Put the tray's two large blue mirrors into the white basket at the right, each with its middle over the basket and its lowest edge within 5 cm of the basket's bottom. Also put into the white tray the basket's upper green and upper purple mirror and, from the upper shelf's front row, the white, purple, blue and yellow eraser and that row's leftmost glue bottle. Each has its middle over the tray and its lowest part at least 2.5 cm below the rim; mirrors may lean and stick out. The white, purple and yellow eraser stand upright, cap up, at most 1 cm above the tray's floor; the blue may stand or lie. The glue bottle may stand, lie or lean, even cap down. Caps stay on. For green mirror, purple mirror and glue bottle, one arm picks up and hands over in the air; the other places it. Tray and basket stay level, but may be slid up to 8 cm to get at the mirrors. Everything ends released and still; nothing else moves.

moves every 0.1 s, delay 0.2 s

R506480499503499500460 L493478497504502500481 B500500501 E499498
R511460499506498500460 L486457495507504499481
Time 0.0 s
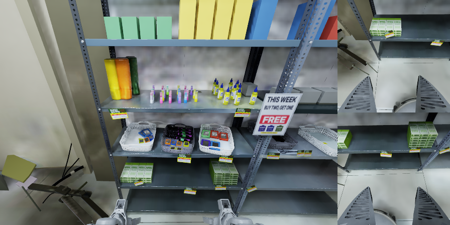C526 R567713352501586552600501496119e553610232 L446714351499585552600501500119e437609231 E500527

R515452495506498500460 L482450490508504499492
R516453493506498500470 L482450489508504499500
R516453494506498500480 L483450489508505499500
R515453494506498500500 L484450489508505499500
R514453495506497500500 L485449490509505499500
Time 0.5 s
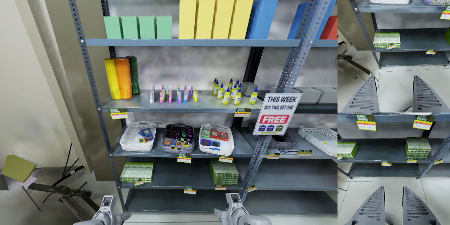C526 R572692352499580561600501500046e557608223 L438692350504577563600500494099e430604217 E500527

R514453494506497500500 L485449491509505499500
R515453494507498499500 L485449491508505499500
R514453495507498499500 L486449491508505499500
R513452496506497500500 L487449491509505499500
R513452496506497500500 L487449491509505499500
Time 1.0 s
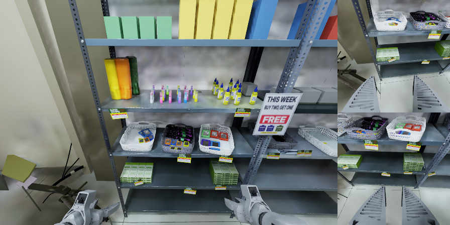C526 R579666351497571570600501504044e564606213 L428665346510566574599500487099e422594202 E500527

R507473496504499500500 L494471494505503500500
R501494496 L501493497
R499501498 L503500499
hold
hold
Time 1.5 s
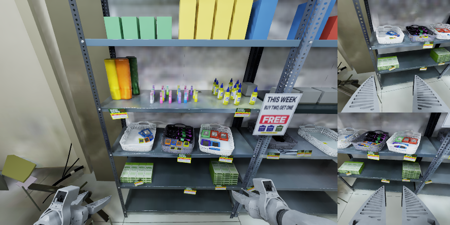C526 R583652350495566575600500506044e567604210 L424649344514559579598501482099e420587194 E500527

B505499500
B510498499
B515498499
B519497499
B521496499
B522495499
B522495499
B522495499
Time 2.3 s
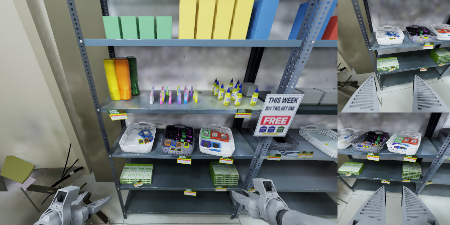C527 R580651350495566575600500506044e564604209 L421649344515559579598501481099e417587194 E500527

B522495499
B522495499
B522494498
B522494498
B522494498
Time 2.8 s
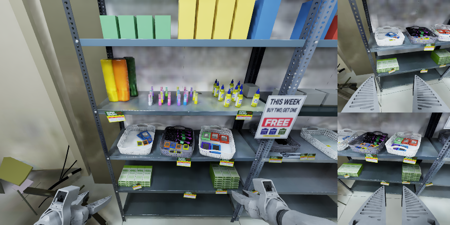C527 R580653348495566575600500507044e564605207 L421650342514559579598501482099e417588191 E500527

B522495499
B522495499
B522495499
B522495498
B522495498
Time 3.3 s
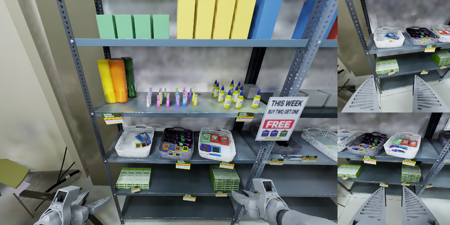C527 R580655353495566575600500507044e565607213 L422652347514559579598501482099e418590197 E500527

B522495499
B522495499
B522494499
B522494498
B522494498
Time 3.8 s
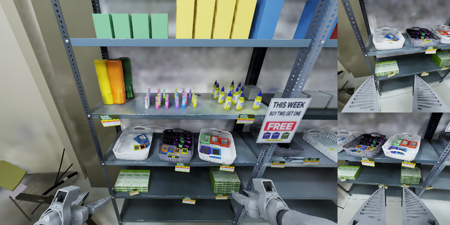C526 R585652347495566575600500507044e570605206 L426649340514559580598501482099e423588190 E500527

B522495498
B522495499
B522495499
B522495499
B522495498
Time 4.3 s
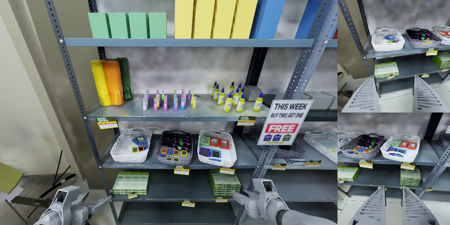C526 R581651351494566575600500507044e566603211 L423648344514559580598501482099e420586194 E500527

B522495498
B522495498
B522494499
B522494499
B522494499
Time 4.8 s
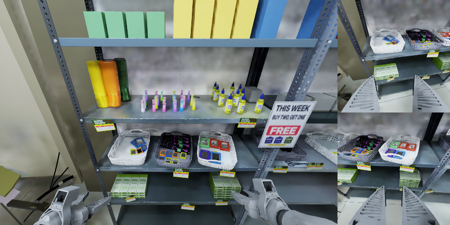C526 R581652352495566575600500507044e566605211 L422649346514559580598501482099e419588195 E500527

B522495498
B522495498
B521495498
B521495499
B521495499
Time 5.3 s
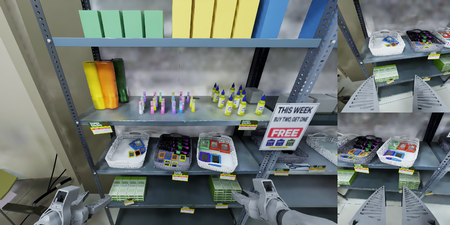C527 R580652348495566575600500507044e565605207 L421649341514559580598501482099e418588191 E500527

B522495499
B522495498
B522495498
B522495498
B522494499
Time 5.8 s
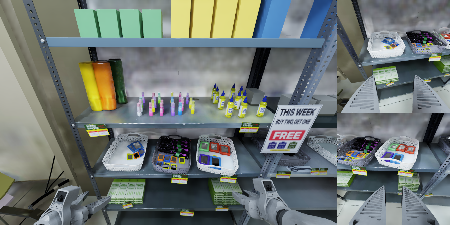C527 R583654347495566575600500507044e567606206 L424651341514559579598501482099e420589190 E500527

B522494499
B522494499
B522495499
B522495498
B522495498
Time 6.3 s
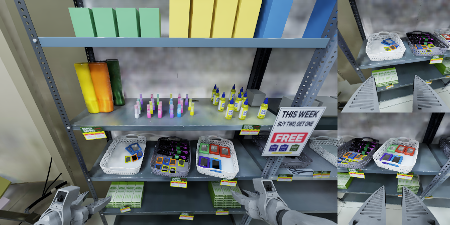C527 R582651348494566575600500508044e568604207 L423649340513559580599501483099e421587189 E500527

B522495498
B522495499
B522495499
B522495498
B522495498
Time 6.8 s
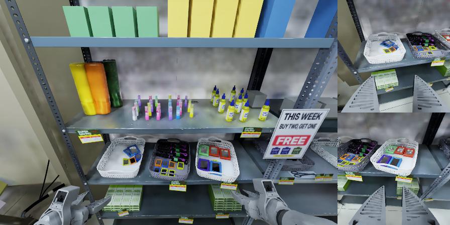C527 R583655349495566575600500507044e567607209 L424652343514559580598501482099e420590193 E500527

B522495498
B522494499
B522494499
B522494499
B522495499
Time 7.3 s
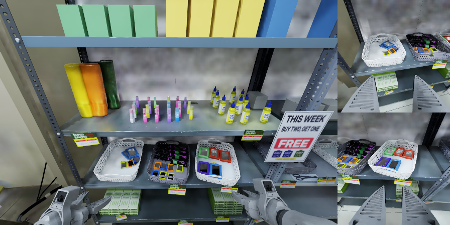C527 R582653350494566575600500507044e568605209 L424650342514559580598501483099e421588192 E500527

B522495498
B522495498
B522495498
B522495499
B522495499
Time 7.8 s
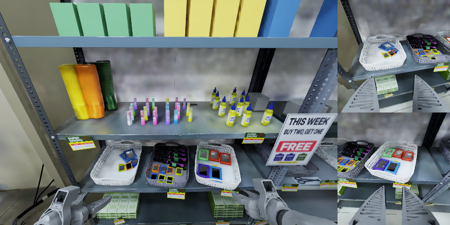C528 R581654347495566575600500506044e565606206 L422651341515559579598501481099e418589191 E500527

B522495499
B522495498
B522495498
B522495498
B522494499
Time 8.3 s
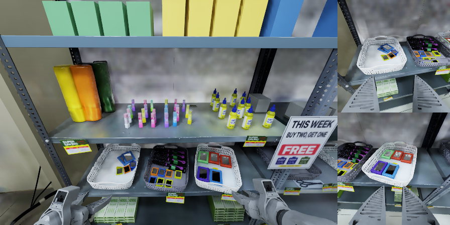C527 R581653352495566575600500506044e565605211 L422650346515559579598501481099e418588196 E500527

B522494499
B522494499
B522495498
B522495498
B522495499
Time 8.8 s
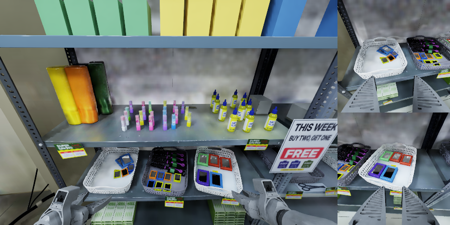C527 R582653349495566575600500506044e565605208 L423650343515559579598501481099e418588193 E500527

B522495499
B522495499
B522495498
B522495498
B522495498
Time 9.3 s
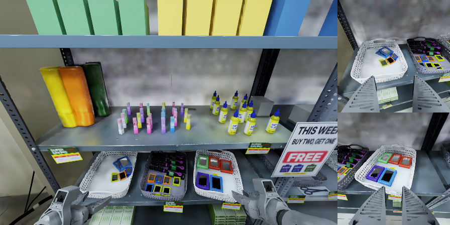C526 R582653350494566575600500507044e568605209 L424650342514559580598501482099e421588192 E500527

B517496499
B512496500
B507497500
hold
hold
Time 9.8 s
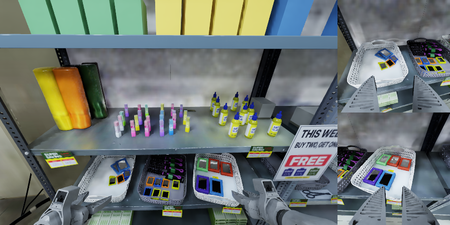C527 R582656349494566575600500507044e566609208 L423653342514559580598501482099e420592192 E500527

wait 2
R499501502e501501503
R497506508500502501500e499503508
R492512517500503502500e495506515
R484516526500504503500e491509521
R479519532500506503500e488510526
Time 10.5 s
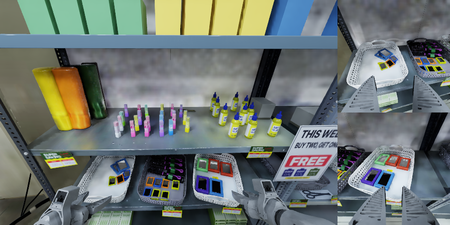C527 R582658351496567574600501505044e566609210 L423653342514559580598501482099e420592192 E500527

R474521535500507503500e486509529
R470522536500507503500e485508532
R466521536499506502500e484507534
R464519534498506501500e485506536
R463516530497505500500e486504535
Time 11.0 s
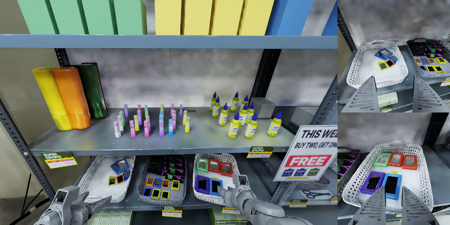C527 R570671365502568573600505493044e560613223 L423653342514559580598501482099e420592192 E500527

R465513526497504499500e487502532
R469508522498503498500e488501529
R474505517498503497500e490500524
R480503512498502498500e492499519
R487500509e495499512
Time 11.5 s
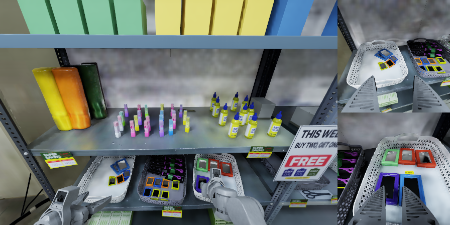C527 R554679376510572569599502484044e553615237 L423653342514559580598501482099e420592192 E500527

R493498506e498500505
R495498503
R495498502
R495498502
R495498502
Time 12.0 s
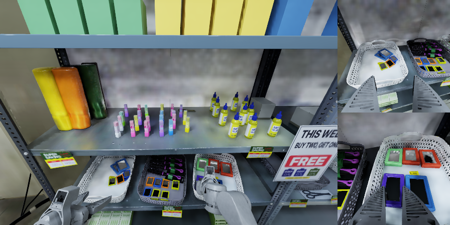C527 R551680378512573567598501482044e551615241 L423653342514559580598501482099e420592192 E500527

R498499501
hold
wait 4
R499503500
R499506500
R500507501
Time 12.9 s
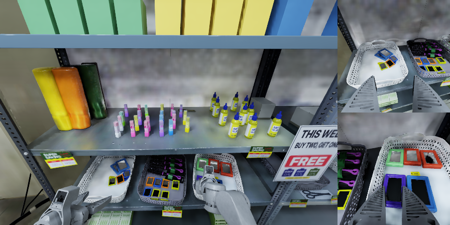C527 R550680378511573568598501483044e551615241 L423653342514559580598501482099e420592192 E500527

R501507501
R502506501
R502506501
R501506500
R501508498
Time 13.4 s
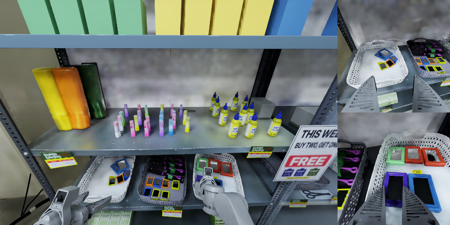C527 R549683379511573568598502482044e551615241 L423653342514559580598501482099e420592192 E500527

R504508496
R506507494499497499500
R509507493498496499500
R510507491498497499500
R512507491498498499500
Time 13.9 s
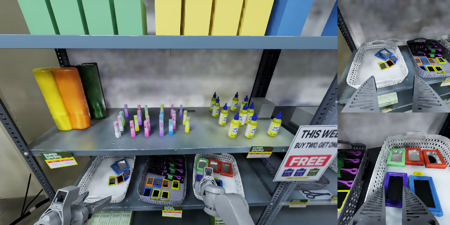C527 R549683380509572569599502485044e553615241 L423653342514559580598501482099e420592192 E500527

R513507491498497499500
R513507491498497499500
R514507491498498499500
R508507493
R503507495
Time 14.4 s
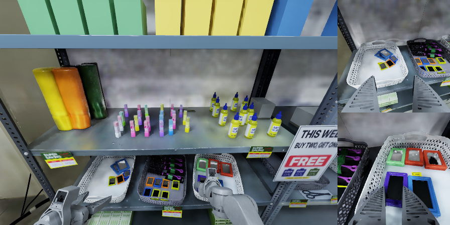C527 R552683379505572569600502491044e558615240 L423653342514559580598501482099e420592192 E500527

R500507496
R498507496
R495507496
R493507497
R492507497
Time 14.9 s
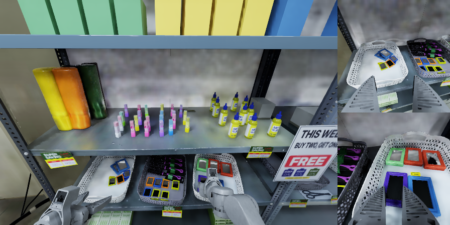C527 R552683379506572569600501490044e559615240 L423653342514559580598501482099e420592192 E500527

R492507497
R493507496
R496507495
R497507495
R498502495
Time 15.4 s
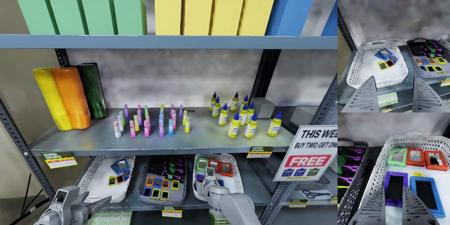C527 R550683380506572569600501490045e557615241 L423653342514559580598501482099e420592192 E500527

R498497495
R500493496499502500500
R504489500500505500500
R504494500500504500500
R504499500
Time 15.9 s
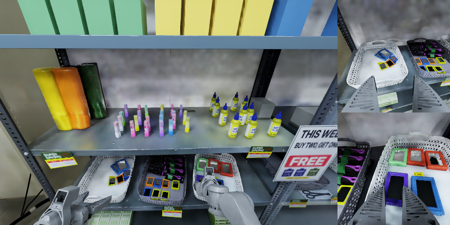C527 R549681379507573568599500489045e556615241 L423653342514559580598501482099e420592192 E500527

R504500500
R505500500
R505501500
R505501500
R504500500
R503500500
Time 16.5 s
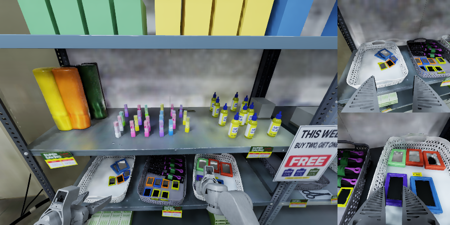C527 R549680379508573568599501487045e554615241 L423653342514559580598501482099e420592192 E500527

R501501500
hold
hold
R501502503499500500530
R502503506499500500530
R501501508499500500516
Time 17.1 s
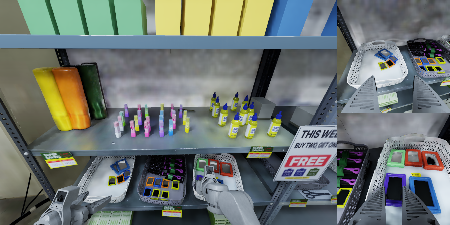C527 R550680379509573568599500487052e554615242 L423653342514559580598501482099e420592192 E500527

R500501508
R499501507
R499501506
R499500506
R499501505
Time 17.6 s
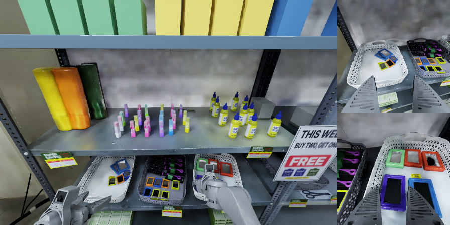C527 R551681381510574567599499486073e553615245 L423653342514559580598501482099e420592192 E500527

R499503503
R499503502
R499503502
R499501502
R499501502
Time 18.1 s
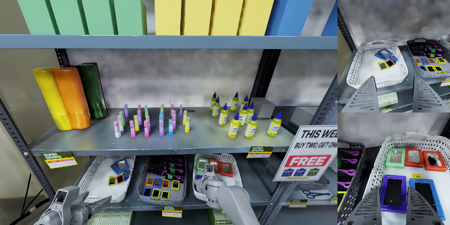C527 R551683382509574567599500486073e554615246 L423653342514559580598501482099e420592192 E500527

R499501502
R499502501
R498501501
R498502501
R497503501
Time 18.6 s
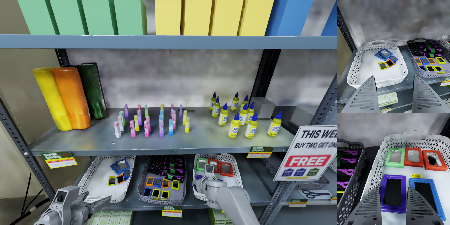C527 R551683383509574567599500486073e554615246 L423653342514559580598501482099e420592192 E500527

R497503501
R497502500
R497503500
R497504500
R497505499
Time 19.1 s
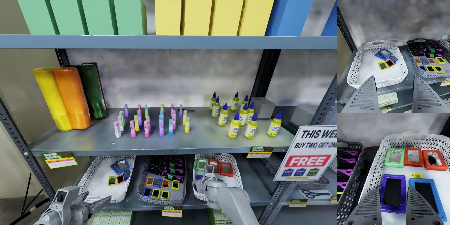C527 R552684383509573567599500486073e554615246 L423653342514559580598501482099e420592192 E500527

R497505498
R497505498
R497504498
R497504497
R497504497
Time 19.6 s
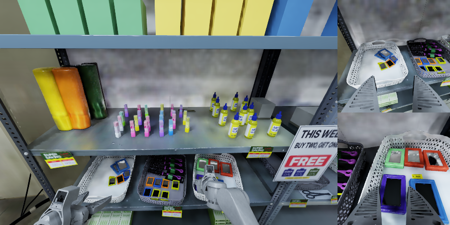C527 R552684384509573568599501486073e554615246 L423653342514559580598501482099e420592192 E500527

R497504497
R496504498
R496504498
R497504497
R497494497
R496483497
R497486499
R498495501
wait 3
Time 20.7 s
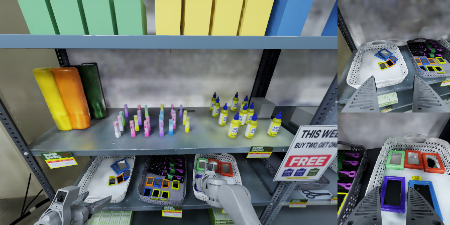C527 R551680383509574567599500487073e553615246 L423653342514559580598501482099e420592192 E500527

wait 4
R499503499499501500500
R498504498
R498504499
R499504499
R499504500
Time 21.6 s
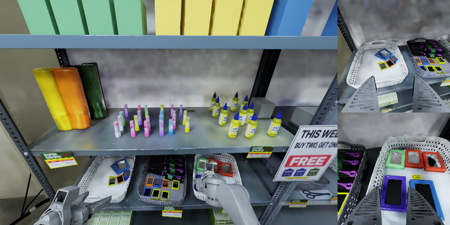C527 R551681383510574566599500486073e553615247 L423653342514559580598501482099e420592192 E500527

R499504500
R498504500
R498503500
R498503500
R498503500
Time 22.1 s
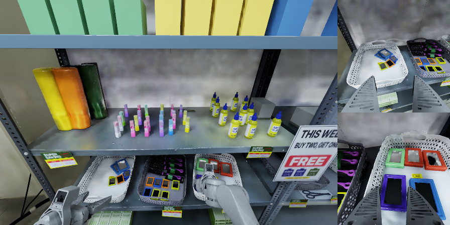C527 R551682383510574566599500485073e553615247 L423653342514559580598501482099e420592192 E500527

R498504500
R497503499
R497503499
R497503500
R497504499
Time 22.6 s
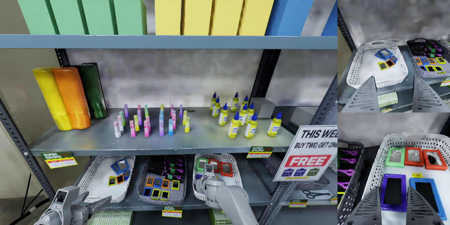C527 R551683383510574566599500485073e553615247 L423653342514559580598501482099e420592192 E500527

R497504499
R497504499
R497504499
R497504499
R497504499
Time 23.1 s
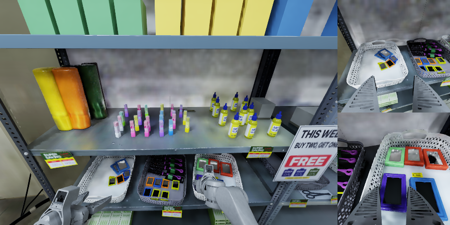C527 R551684383510574566599500485073e553615247 L423653342514559580598501482099e420592192 E500527

R497503499
R497502499
R497502499
R497502499
R497501499
R498501499
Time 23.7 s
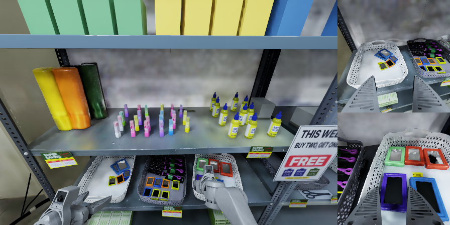C527 R551685383510574566599500485073e553615247 L423653342514559580598501482099e420592192 E500527

hold
hold
hold
R500501499500500500489
R500501499500500500489
R500501500500500500491
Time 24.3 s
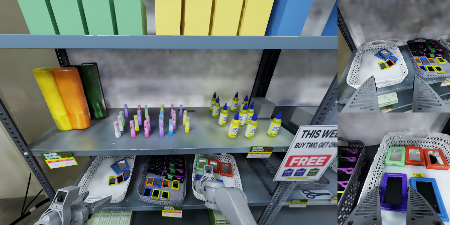C527 R550685383510574567599500486073e553615247 L423653342514559580598501482099e420592192 E500527

R501500500500500500492
R501500500500500500492
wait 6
R500494500
R500488500
R506469491507498500490
R513453482515496499490
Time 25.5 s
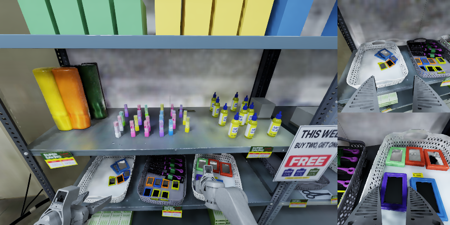C527 R550684382509574567599500486072e554615245 L423653342514559580598501482099e420592192 E500527

R511473484510497498490
R504496491
hold
hold
hold
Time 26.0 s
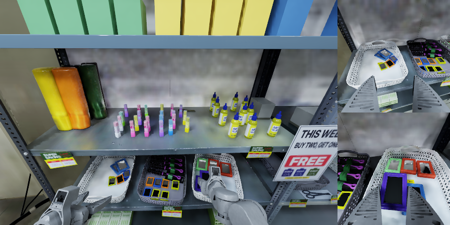C527 R553672378508565576599500490072e561615233 L423653342514559580598501482099e420592192 E500527

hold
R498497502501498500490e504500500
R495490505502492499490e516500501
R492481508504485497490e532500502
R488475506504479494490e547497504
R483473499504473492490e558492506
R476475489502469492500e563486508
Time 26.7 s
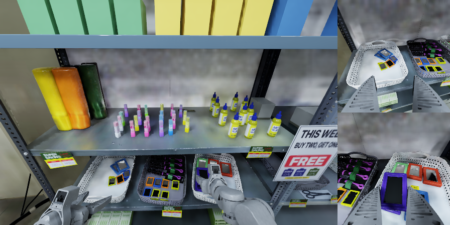C527 R549666380497562579600498506067e570614234 L423653342514559580598501482099e420592192 E500527

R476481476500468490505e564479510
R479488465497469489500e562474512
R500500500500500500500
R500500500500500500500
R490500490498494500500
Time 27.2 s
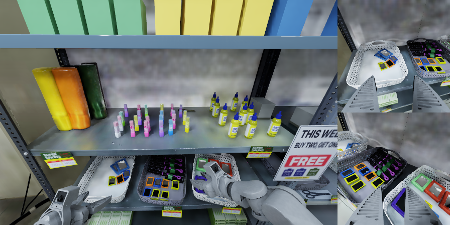C527 R538657372468563571585487550061e597607237 L423653342514559580598501482099e420592192 E500527

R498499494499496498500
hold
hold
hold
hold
